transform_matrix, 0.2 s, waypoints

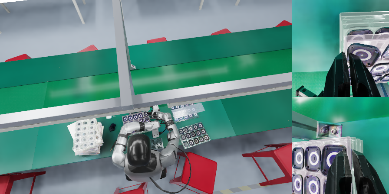R 382 -49 65, 45 51 -73, 15 -85 -50, 8. L 274 -67 70, 28 13 -95, -19 98 8, 5. Camera -83 -34 1235, 47 0 -88, -4 -100 -2
right matrix: 0.880 0.152 0.450 0.382 -0.114 -0.851 0.512 -0.049 0.461 -0.502 -0.732 0.065; gripper: 0.008
left matrix: -0.941 -0.194 0.277 0.274 -0.163 0.978 0.134 -0.067 -0.297 0.081 -0.951 0.070; gripper: 0.005

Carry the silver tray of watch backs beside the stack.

right matrix: 0.878 0.157 0.452 0.383 -0.119 -0.843 0.524 -0.048 0.463 -0.514 -0.722 0.069; gripper: 0.000
left matrix: -0.937 -0.192 0.290 0.276 -0.161 0.979 0.127 -0.069 -0.308 0.072 -0.948 0.074; gripper: 0.000
